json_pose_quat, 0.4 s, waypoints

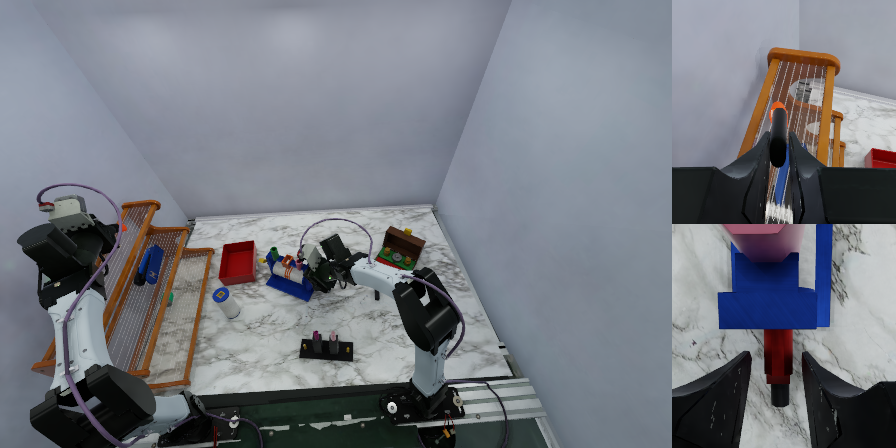R 360 -28 71, 31 61 -73, 89 -46 0, 41. L 401 511 362, 95 29 -11, 29 -96 -1, 13. Camera -111 -68 879, 67 -4 -74, -8 -100 -2
{"right": {"position": [0.360, -0.028, 0.071], "rotation": [0.194, -0.794, -0.484, -0.314], "gripper": 0.041}, "left": {"position": [0.401, 0.511, 0.362], "rotation": [0.101, -0.739, -0.107, -0.658], "gripper": 0.013}}

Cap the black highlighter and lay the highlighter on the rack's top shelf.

{"right": {"position": [0.366, -0.022, 0.075], "rotation": [0.192, -0.793, -0.475, -0.328]}, "left": {"position": [0.380, 0.506, 0.332], "rotation": [0.096, -0.747, -0.113, -0.648], "gripper": 0.010}}
